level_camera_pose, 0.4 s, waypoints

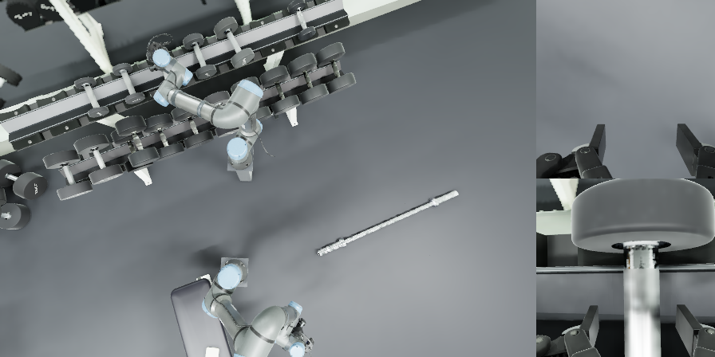R -598 1446 958, -33 85 41, 89 14 42, 66. L 176 1885 -501, 10 98 14, -60 17 -78, 62. Camera 2266, 0 98 21, 100 0 0
R351861490467585541589514542066 L544971125510598514440517422062

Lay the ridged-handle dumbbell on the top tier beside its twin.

R357846482467585540589514542066 L544971125510599514440517422062
